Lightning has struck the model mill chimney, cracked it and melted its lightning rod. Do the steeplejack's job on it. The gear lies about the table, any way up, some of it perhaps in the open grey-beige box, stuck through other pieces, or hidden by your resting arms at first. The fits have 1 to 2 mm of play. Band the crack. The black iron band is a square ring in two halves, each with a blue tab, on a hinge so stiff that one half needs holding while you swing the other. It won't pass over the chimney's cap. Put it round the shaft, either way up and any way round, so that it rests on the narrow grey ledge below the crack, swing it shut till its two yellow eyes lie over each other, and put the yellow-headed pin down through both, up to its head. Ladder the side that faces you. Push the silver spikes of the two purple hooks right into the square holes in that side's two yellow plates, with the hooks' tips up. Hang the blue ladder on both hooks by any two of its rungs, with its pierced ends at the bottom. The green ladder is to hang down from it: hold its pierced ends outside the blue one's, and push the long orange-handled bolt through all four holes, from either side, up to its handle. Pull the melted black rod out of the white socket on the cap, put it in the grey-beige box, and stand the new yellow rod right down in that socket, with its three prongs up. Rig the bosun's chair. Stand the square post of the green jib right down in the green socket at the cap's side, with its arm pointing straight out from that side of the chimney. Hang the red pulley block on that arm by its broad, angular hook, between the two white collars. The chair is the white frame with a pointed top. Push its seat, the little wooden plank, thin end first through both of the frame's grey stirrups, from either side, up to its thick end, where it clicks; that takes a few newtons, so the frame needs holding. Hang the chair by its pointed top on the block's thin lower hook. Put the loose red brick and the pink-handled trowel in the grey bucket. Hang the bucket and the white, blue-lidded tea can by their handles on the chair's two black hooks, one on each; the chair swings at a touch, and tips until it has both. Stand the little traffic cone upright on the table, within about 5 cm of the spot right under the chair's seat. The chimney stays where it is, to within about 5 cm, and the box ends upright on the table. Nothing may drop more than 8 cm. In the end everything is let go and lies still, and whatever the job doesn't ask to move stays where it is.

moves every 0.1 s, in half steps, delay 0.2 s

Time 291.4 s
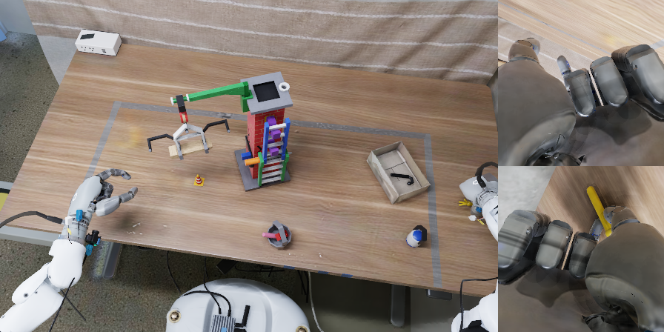C561 R663775368554584496491500400008e600680273 L422741371566562542447500584030e366695235

R498474500498500502495
R498448500
R483422510504500518495
R463414514506498532495
R448406520504498532495
R441398525504500530495
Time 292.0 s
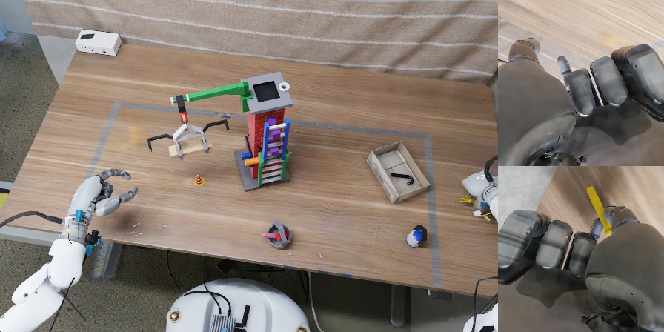C561 R658766368545589495492498400008e602677271 L422741371566562542447500584030e366695235

R427402529505500526495
R423408527505500522495
R420418520502498520495
R419424516502496520495
R418424518502498518495
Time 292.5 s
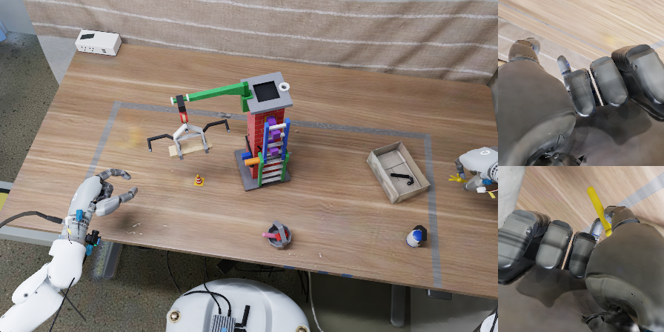C561 R638742374519598497492498400008e605669268 L422741371566562542447500584030e366695235

R418424520502498518495
R412426521502498518495e503500488
R414426520502498516495e501504492
R408426523502498518495
R406428521502498518495
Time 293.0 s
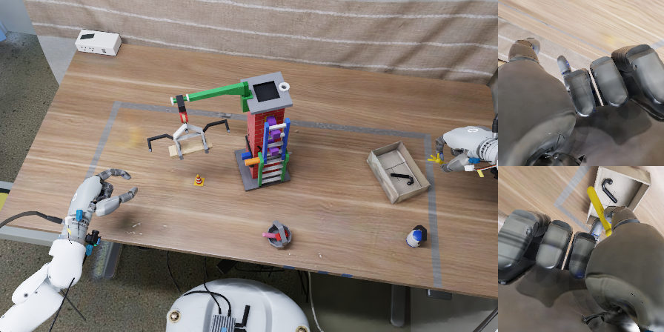C561 R619725378503600498493498400008e607667264 L422741371566562542447500584030e366695235

R406428523504498516495
R408428523504498516495
R408428523502498518495e492514517
R404424526502498518495e491520523
R400424526504498520495
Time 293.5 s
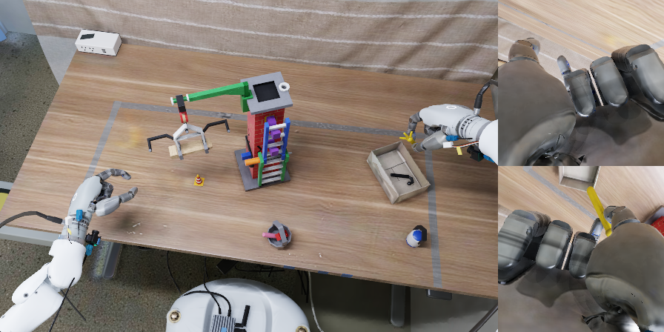C561 R596708382487599498494497400008e607666264 L422741371566562542447500584030e366695235

R402428524504498518495
R402426526504498518495
R400426526504498520495
R399428528504498520495
R399430528504498520495
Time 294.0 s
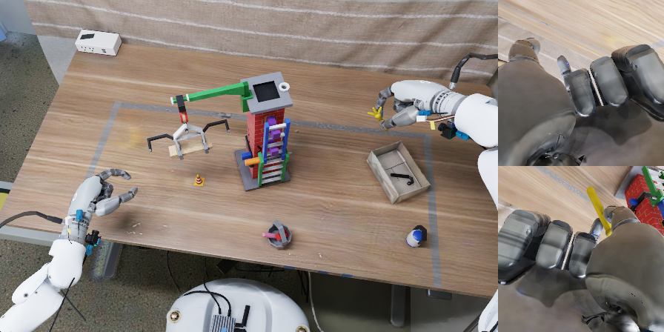C561 R572692388471596499494497400008e604669271 L422741371566562542447500584030e366695235

R410440523504496518495
R426452519504496516495
R434458518502498514495
R455470513501500510495
R451472514501500510495
